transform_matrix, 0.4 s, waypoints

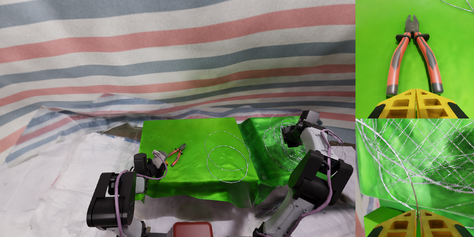R 452 -478 112, 48 -22 -85, -88 -11 -47, 3. L 340 156 22, 67 -55 -50, -63 -78 1, 0. Camera -54 67 790, 68 3 -73, 4 -100 -1
right matrix: -0.005 -0.876 0.481 0.452 -0.970 -0.112 -0.215 -0.478 0.243 -0.468 -0.850 0.112; gripper: 0.003
left matrix: 0.389 -0.631 0.672 0.340 -0.308 -0.776 -0.550 0.156 0.868 0.007 -0.496 0.022; gripper: 0.000

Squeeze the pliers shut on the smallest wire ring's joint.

right matrix: -0.324 -0.920 0.220 0.424 -0.930 0.267 -0.251 -0.518 0.173 -0.286 -0.943 0.095; gripper: 0.000
